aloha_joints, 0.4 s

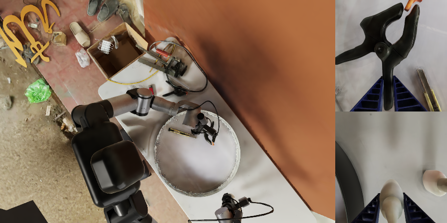R joints -28 -65 13 -76 -66 66 -90, 456 -482 90, 43 1 -90, 2 -100 0, 33. L joints -61 13 -36 -62 46 72 107, 476 -53 55, 21 -37 -90, -87 -49 0, 16. Camera 269 1 1474, 4 9 -99, 91 -41 0
[-1.062, 0.221, -0.626, -1.077, 0.798, 1.264, 1.869, 0.16, -0.483, -1.138, 0.223, -1.331, -1.160, 1.155, -1.567, 0.32]

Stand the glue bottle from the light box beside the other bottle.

[-1.071, 0.223, -0.725, -0.979, 0.860, 1.154, 1.879, 0.00, -0.494, -1.059, 0.259, -1.196, -1.133, 1.067, -1.645, 0.00]
